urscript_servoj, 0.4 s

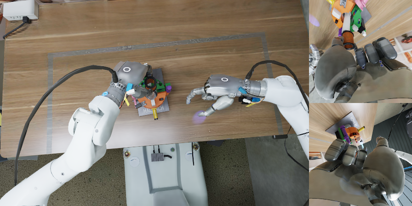R joints -37 -55 -28 -82 20 50 50, 423 -123 209, -39 62 -68, -80 -59 -7, 45, tips -59 -133 237, -57 -187 236, -27 -142 136, -6 -143 132, 16 -145 128. L joints 23 48 43 -132 33 39 -50, 518 28 231, -7 -27 -96, 100 -4 -6, 34, tips -50 147 227, -49 192 228, -21 153 128, -1 156 123, 20 157 118. Camera 347 29 888, 16 -2 -99, -11 -99 0
servoj([-0.6538, -0.9629, -0.4839, -1.4314, 0.3453, 0.8645, 0.8759]) # right
rq_move(135) # right
set_thumb([-0.059, -0.133, 0.237]) # right
set_index([-0.057, -0.187, 0.236]) # right
set_middle([-0.027, -0.142, 0.136]) # right
set_ring([-0.006, -0.143, 0.132]) # right
set_little([0.016, -0.145, 0.128]) # right
servoj([0.4006, 0.8372, 0.7454, -2.2993, 0.5761, 0.6819, -0.8694]) # left
rq_move(163) # left
set_thumb([-0.050, 0.147, 0.227]) # left
set_index([-0.049, 0.192, 0.228]) # left
set_middle([-0.021, 0.153, 0.128]) # left
set_ring([-0.001, 0.156, 0.123]) # left
set_little([0.020, 0.157, 0.118]) # left

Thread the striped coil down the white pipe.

rq_move(128) # right
servoj([0.3536, 0.8055, 0.7072, -2.2055, 0.4659, 0.6543, -0.9408]) # left
rq_move(198) # left
